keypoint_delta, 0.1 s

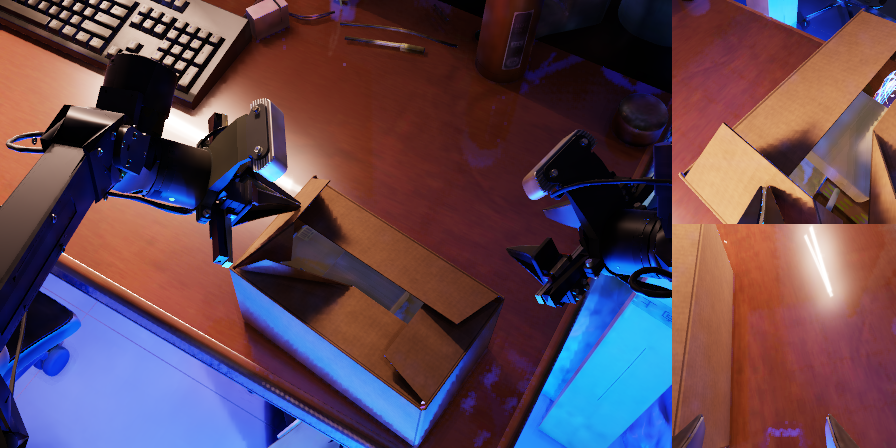R 186 709 414, -56 67 49, 68 3 73, 59. L -61 707 449, 82 57 8, 10 0 -100, 0. Camera 874, -1 86 52, 100 2 0

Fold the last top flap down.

R525497500499498504508494509 L512513496498503501498503501
